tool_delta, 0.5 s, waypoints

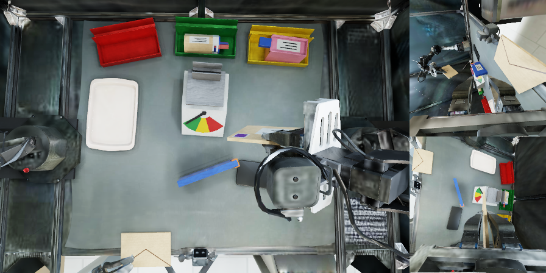R 116 378 21, -51 82 24, -9 -33 94, 6. L -185 602 -287, 87 26 43, -27 96 -2, 33. Camera 705, 2 100 7, 100 -2 0

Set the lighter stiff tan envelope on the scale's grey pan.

R519609547517531520494 L587548500531498489499
